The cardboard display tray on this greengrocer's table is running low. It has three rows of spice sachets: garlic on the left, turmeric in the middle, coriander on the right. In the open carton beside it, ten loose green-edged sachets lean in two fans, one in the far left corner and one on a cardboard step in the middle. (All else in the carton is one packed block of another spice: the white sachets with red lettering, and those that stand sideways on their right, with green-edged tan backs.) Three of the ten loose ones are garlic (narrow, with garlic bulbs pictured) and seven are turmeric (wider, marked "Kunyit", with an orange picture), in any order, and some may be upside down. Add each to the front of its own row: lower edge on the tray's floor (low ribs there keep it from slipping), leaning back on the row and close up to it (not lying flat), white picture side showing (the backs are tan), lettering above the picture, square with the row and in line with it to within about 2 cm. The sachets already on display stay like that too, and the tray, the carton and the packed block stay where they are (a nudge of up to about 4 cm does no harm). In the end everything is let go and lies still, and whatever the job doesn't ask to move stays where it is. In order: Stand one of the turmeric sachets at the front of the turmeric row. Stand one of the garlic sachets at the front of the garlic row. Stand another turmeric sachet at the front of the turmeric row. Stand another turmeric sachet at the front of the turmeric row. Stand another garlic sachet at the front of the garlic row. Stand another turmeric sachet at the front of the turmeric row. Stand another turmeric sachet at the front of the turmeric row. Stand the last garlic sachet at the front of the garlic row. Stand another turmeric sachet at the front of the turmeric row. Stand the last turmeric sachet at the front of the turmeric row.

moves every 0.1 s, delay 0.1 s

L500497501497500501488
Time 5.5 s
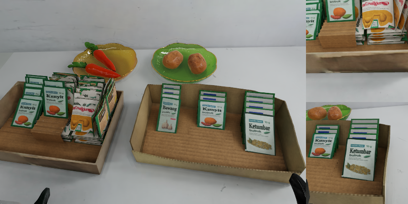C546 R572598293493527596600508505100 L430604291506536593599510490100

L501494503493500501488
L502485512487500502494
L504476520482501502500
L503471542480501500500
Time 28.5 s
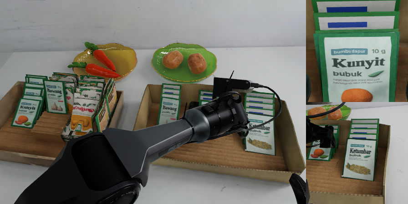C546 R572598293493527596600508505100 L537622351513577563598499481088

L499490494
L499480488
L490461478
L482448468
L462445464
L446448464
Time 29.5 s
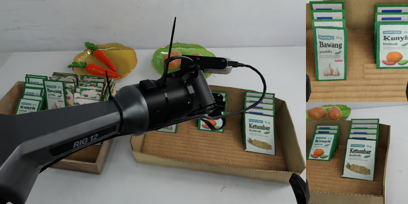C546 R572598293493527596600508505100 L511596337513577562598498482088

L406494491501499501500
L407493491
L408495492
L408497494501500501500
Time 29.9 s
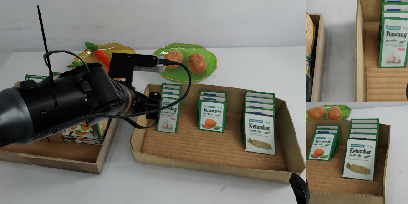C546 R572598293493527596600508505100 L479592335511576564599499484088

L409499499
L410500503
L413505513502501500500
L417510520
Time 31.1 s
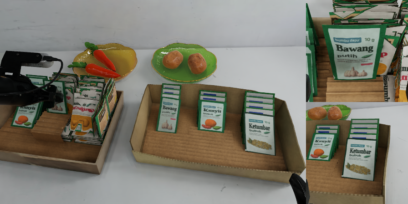C546 R572598293493527596600508505100 L423600351513575565598498482088

L498503501
L498503501
L498503501
L498503501
L498503501
L498502501
hold
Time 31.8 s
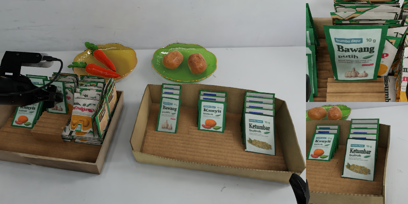C546 R572598293493527596600508505100 L423600351513575565599498483088

hold
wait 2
L500510505500499501495
L501519509501499501495
L501529514
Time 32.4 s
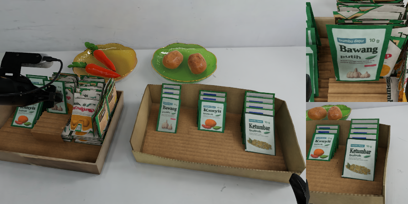C546 R572598293493527596600508505100 L422601352512575565599498485086

L503536515501500501500
L505533511
L505526507
L505515502
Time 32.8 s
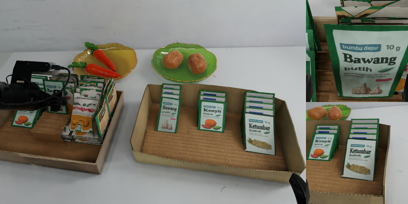C546 R572598293493527596600508505100 L421610358510573567599500486084

L505509498
L505507497
L505507496
L505507496
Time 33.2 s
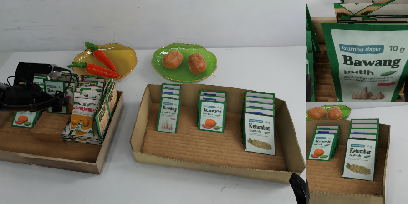C546 R572598293493527596600508505100 L421612359510573568599500485084

L505507496
L505507496
L505507496
L505507496
L505507496
L504506497
L504504498
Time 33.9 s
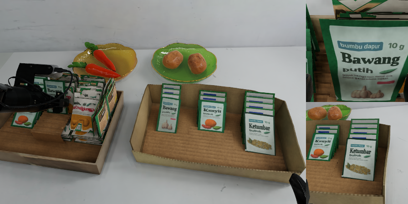C546 R572598293493527596600508505100 L422612358510573568599500486084

L503503498
L503503498
L503503498
L503502499
L503502499
L502502499
L502501499
L502501499
L502501499
L502501499
L502501499
L502501499
L502501499
L502501499500501500477
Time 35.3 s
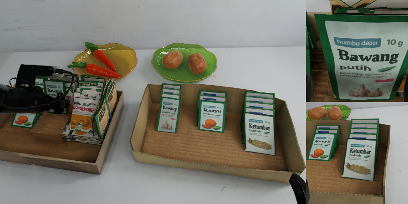C546 R572598293493527596600508505100 L422613358510574567599500486084

L502501499500501500477
L500500499500500500488
hold
hold
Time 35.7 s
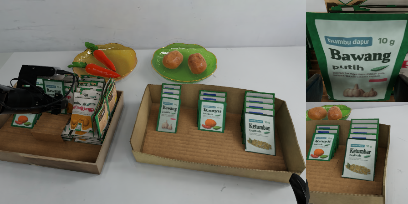C546 R572598293493527596600508505100 L423613358510574567599500485065

hold
L500500499500500500506
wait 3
L500489498
L499478496
L498458484
L498442475
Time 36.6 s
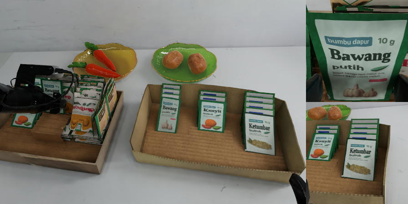C546 R572598293493527596600508505100 L422611356509574566599500486065

L509434460
L518436449
L544455452499500499500
L567476457497501499500
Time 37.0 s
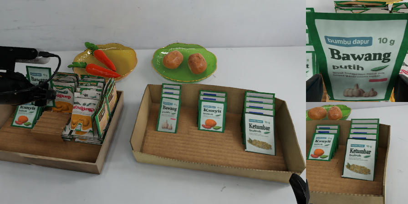C546 R572598293493527596600508505100 L426592345510573568599500485065

L581492469496501498500
L583498478497500499500
L583504488499499499500
L583507495500499498500
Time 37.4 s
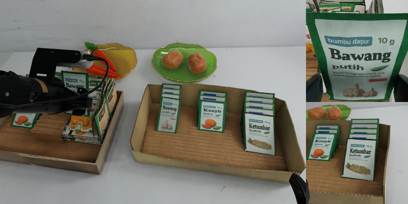C546 R572598293493527596600508505100 L454589334513576563598498481065

L582513502500499499500
L582516506500499499500
L574516507500498499500
L565515508500498499500
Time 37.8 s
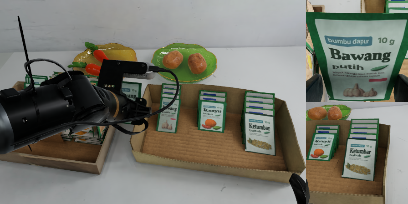C546 R572598293493527596600508505100 L482596333515577562598497480065

L546509507
L532504506
L515498506
L506495505
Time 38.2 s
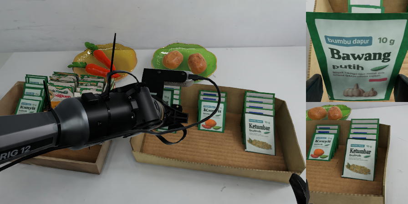C546 R572598293493527596600508505100 L498602334515578561598496481065

L500493505
L499493504
L499493504
L499493504
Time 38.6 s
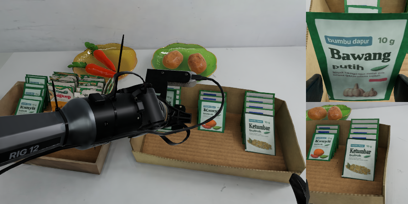C546 R572598293493527596600508505100 L499602334515578561598496481065

L499493504
L499493504
L500494504
L500496502
hold
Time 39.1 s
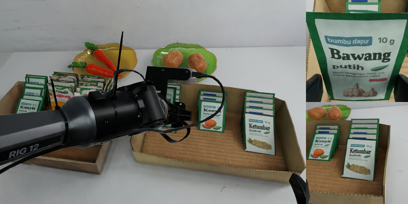C546 R572598293493527596600508505100 L499601335514577562598497482065

hold
hold
L503509507497501500500
L506519513495501501500
L511535522490501502500
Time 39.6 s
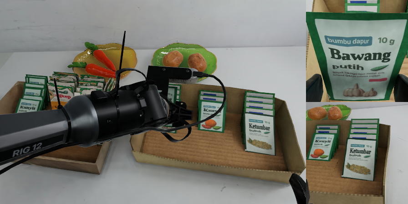C546 R572598293493527596600508505100 L500602336514578561598497482065

L513546529487500502500
L512547529488500502500
L510545525489500502500
L505533516493500501500
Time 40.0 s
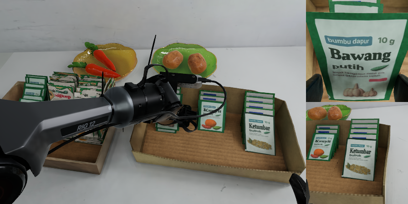C546 R572598293493527596600508505100 L505616344511585551598498481065

L501523510496499500500
L499511505
L500503504
L500498504
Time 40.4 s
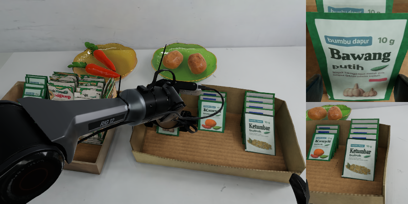C546 R572598293493527596600508505100 L505625346509588546598500481065

L500497504
L500498503
L501498502
L501498502
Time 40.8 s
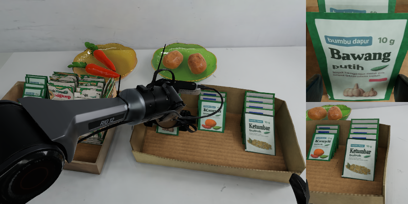C546 R572598293493527596600508505100 L505625346509588546598500482065

L501498502
L501498502
L501498502
L501498502
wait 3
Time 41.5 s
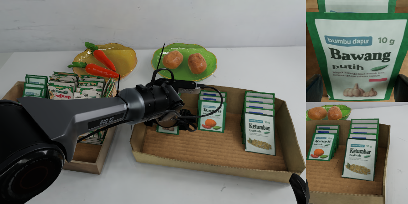C546 R572598293493527596600508505100 L505625347510588547598499482065

L500499500501500499514
L500499500501501499514
L500499500500500500509
L498500498
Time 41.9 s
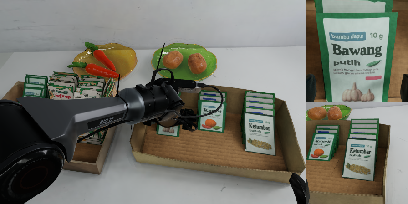C546 R572598293493527596600508505100 L506624347511587547598498482078

L498501498
L497501498
L497491493
L497481487
L497462476
L496449466
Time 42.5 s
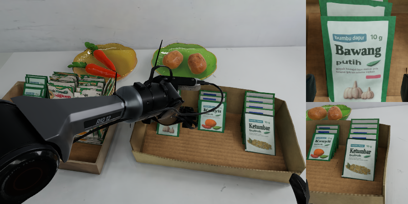C546 R572598293493527596600508505100 L505620347511587548598497483078

L481444461
L465444460498501503500
L439460470497501504500
L420474479496501504500
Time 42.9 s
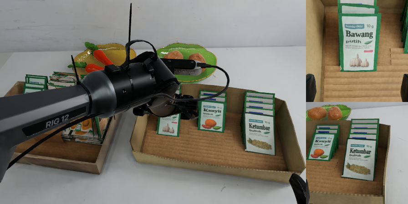C546 R572598293493527596600508505100 L500600337513586549598495483078

L408486488496501505500
L406490491496501505500
L408493494496501504500
L409495497496502503500
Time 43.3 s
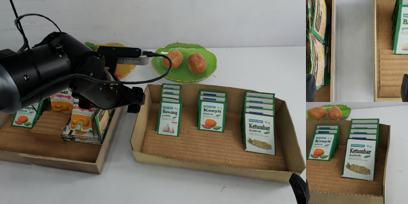C546 R572598293493527596600508505100 L471592334510588547599497484078

L410500500496502502500
L411503501496503502500
L413509503496503502500
L414513504496504502500
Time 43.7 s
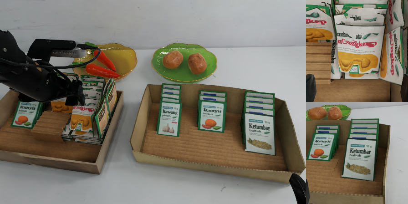C546 R572598293493527596600508505100 L440590337509589546599498485078

L416521506496504501500
L418526509496504500500
L423531514497503500500
L428535519497503500500
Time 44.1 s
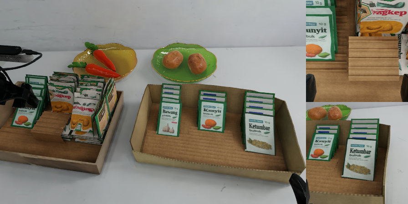C546 R572598293493527596600508505100 L410596341508590544599499484078

L454540528497503499500
L477543536498503499500
L497536533
L505527527
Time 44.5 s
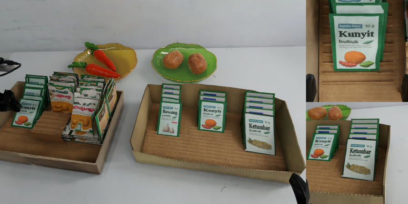C546 R572598293493527596600508505100 L394609350509591541599498483078

L507514515
L506506508
L505503503
L505502502
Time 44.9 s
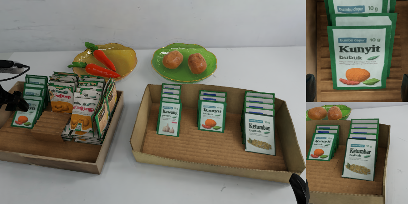C546 R572598293493527596600508505100 L394613354509591541598498482078

L506503502
L506503501
L506503501
L505503501
L505503501
L505503501
L505503501
L505503501
L505503501
L504502500
L502501500
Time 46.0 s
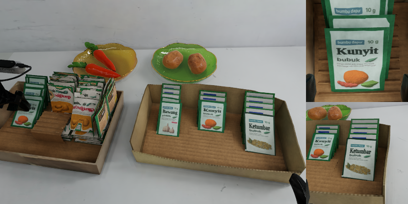C546 R572598293493527596600508505100 L395614355510591541598498482078

hold
hold
L501511500500499500510
L500521501501498500510
L500532501501498501505
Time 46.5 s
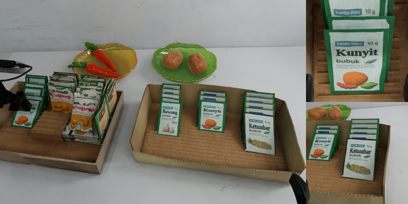C546 R572598293493527596600508505100 L395615355510590542598498482085

L500540500
L500534500
L500526500
L500514499
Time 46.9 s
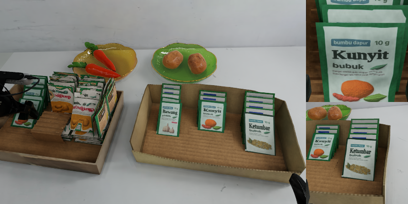C546 R572598293493527596600508505100 L395625356508590543599498484088

L501508497
L502505496
L502505496
L502504496
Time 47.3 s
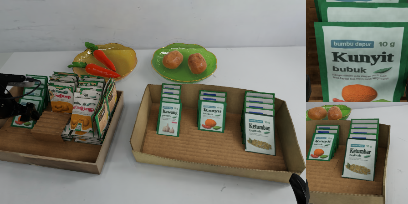C546 R572598293493527596600508505100 L394627357508590543599499484088

L502504496
L502504496
L502504496
L502504496
L502504496
L501502497
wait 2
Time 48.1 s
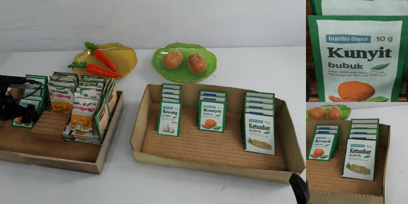C546 R572598293493527596600508505100 L395628356508590542599498484088

hold
L500500500500499500483
L500500500500499500483
L500500500500499500491
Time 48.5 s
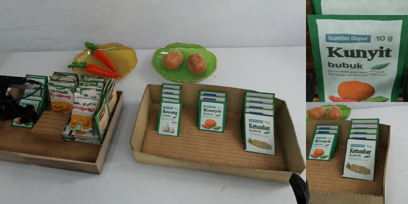C546 R572598293493527596600508505100 L395628356508590542599498484078

L500500500500500500495
L500499500500500500495
hold
L500500500500500500506
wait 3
L499488498
L499477496
L498458483
L496442472
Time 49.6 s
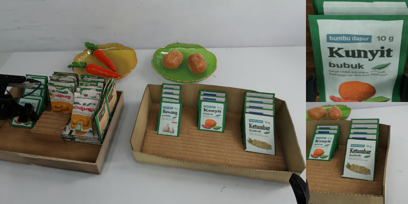C546 R572598293493527596600508505100 L395625355508590543599498484075

L508432464501500500500
L522432459502499500500
L548443463502500499500
L568454471503500499500
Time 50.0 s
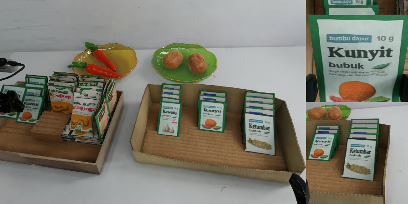C546 R572598293493527596600508505100 L399603346508589546599499484075

L581464477504500498500
L584469479504500498500
L584476481506499498500
L584481485508498499500
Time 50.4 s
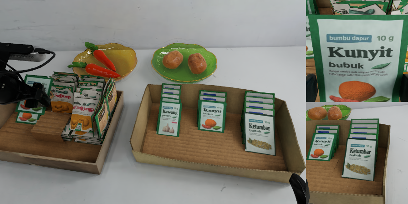C546 R572598293493527596600508505100 L426591338511587549598498482075

L584490488509498499500
L584495491510498498500
L584501496510498498500
L585505500510498498500
